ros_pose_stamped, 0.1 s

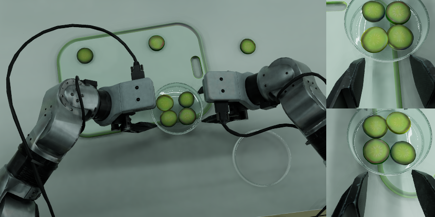R 267 -77 45, 1 69 -73, 100 -3 -1, 49. L 268 26 46, -1 -69 -72, -100 -1 2, 49. Camera 106 19 711, 24 -3 -97, -11 -99 0
right_pose: {position: {x: 0.2674, y: -0.0771, z: 0.0446}, orientation: {x: -0.668, y: -0.646, z: -0.261, w: 0.261}}
right_gripper: {position: 0.0488}
left_pose: {position: {x: 0.2681, y: 0.0257, z: 0.0460}, orientation: {x: 0.662, y: -0.651, z: 0.258, w: 0.267}}
left_gripper: {position: 0.0486}

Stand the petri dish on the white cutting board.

right_pose: {position: {x: 0.3043, y: -0.0763, z: 0.0470}, orientation: {x: -0.655, y: -0.652, z: -0.268, w: 0.270}}
right_gripper: {position: 0.0484}
left_pose: {position: {x: 0.3071, y: 0.0161, z: 0.0473}, orientation: {x: 0.656, y: -0.652, z: 0.263, w: 0.274}}
left_gripper: {position: 0.0483}
